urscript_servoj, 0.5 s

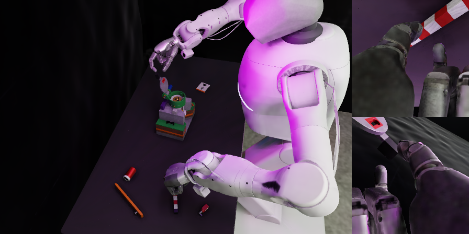R joints 84 -49 2 96 -38 -4 -14, 508 -24 281, -7 88 -47, -94 9 32, 29, tips -49 -75 200, -47 -111 199, -28 -77 98, -6 -78 91, 12 -85 82. L joints -18 -79 80 112 -113 8 -22, 349 364 39, 2 2 -100, 96 26 2, 26, tips -47 79 196, -45 112 195, -26 79 99, -6 81 93, 13 87 83. Camera 227 890 994, 16 -67 -72, -97 -22 0
servoj([1.4619, -0.8550, 0.0418, 1.6824, -0.6568, -0.0667, -0.2378]) # right
rq_move(177) # right
set_thumb([-0.049, -0.075, 0.200]) # right
set_index([-0.047, -0.111, 0.199]) # right
set_middle([-0.028, -0.077, 0.098]) # right
set_ring([-0.006, -0.078, 0.091]) # right
set_little([0.012, -0.085, 0.082]) # right
servoj([-0.3070, -1.3709, 1.3881, 1.9507, -1.9793, 0.1320, -0.3862]) # left
rq_move(187) # left
set_thumb([-0.047, 0.079, 0.196]) # left
set_index([-0.045, 0.112, 0.195]) # left
set_middle([-0.026, 0.079, 0.099]) # left
set_ring([-0.006, 0.081, 0.093]) # left
set_little([0.013, 0.087, 0.083]) # left

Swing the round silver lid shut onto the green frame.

servoj([1.4556, -0.8131, 0.0370, 1.6623, -0.6652, -0.0902, -0.2435]) # right
rq_move(172) # right
set_index([-0.046, -0.110, 0.199]) # right
rq_move(180) # left
